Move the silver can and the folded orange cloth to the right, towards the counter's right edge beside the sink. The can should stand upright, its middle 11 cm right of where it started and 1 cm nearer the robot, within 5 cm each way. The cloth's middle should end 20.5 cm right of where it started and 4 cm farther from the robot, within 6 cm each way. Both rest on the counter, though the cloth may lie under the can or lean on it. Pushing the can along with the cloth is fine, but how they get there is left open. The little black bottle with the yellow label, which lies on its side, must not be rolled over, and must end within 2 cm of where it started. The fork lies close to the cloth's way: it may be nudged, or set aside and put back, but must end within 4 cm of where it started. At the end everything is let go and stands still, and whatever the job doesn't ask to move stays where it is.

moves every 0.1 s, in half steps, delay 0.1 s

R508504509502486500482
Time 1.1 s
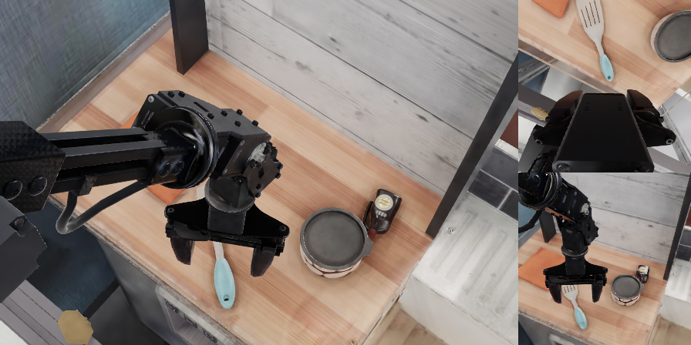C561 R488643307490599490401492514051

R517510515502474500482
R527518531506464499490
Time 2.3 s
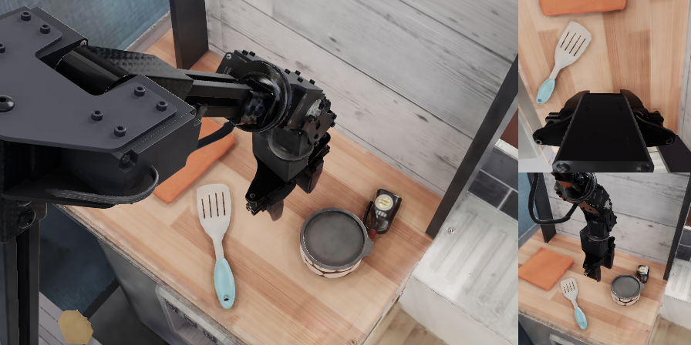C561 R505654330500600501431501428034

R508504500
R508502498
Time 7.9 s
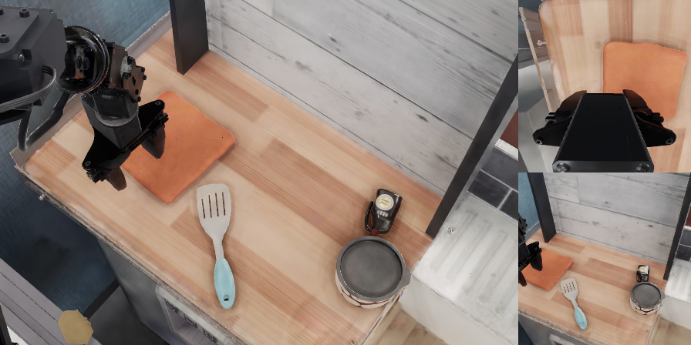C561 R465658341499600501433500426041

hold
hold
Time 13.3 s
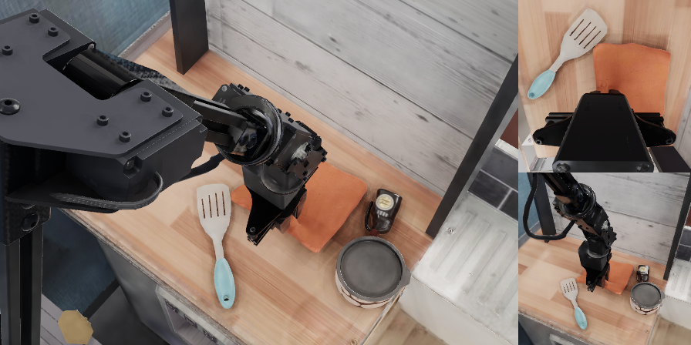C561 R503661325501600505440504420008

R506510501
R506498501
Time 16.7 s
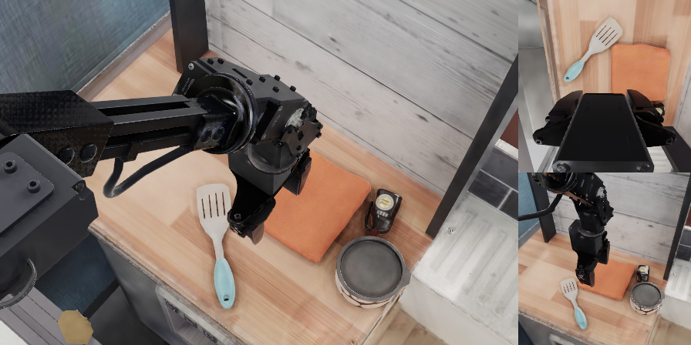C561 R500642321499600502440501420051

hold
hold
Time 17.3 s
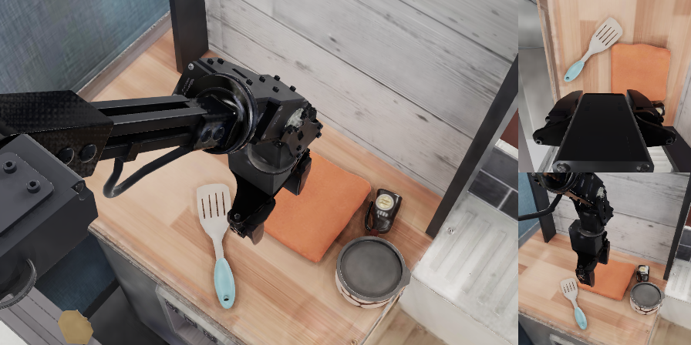C561 R500642321499600502440501420051

hold
hold
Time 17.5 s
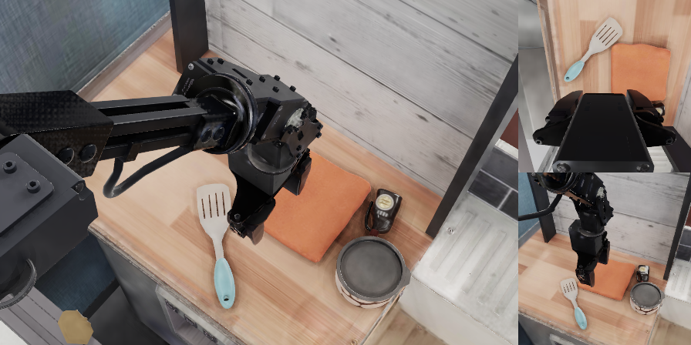C561 R500642321499600502440501420051

hold
hold
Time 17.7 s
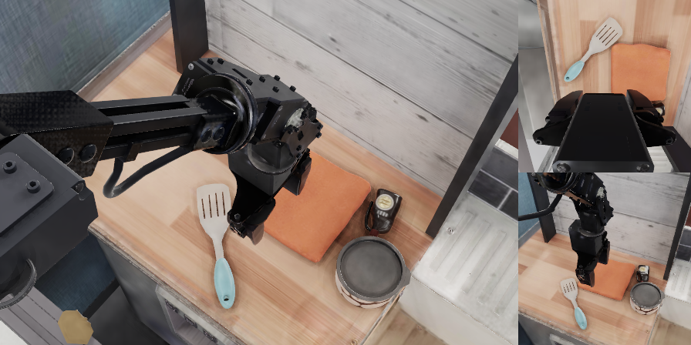C561 R500642321499600502440501420051

done
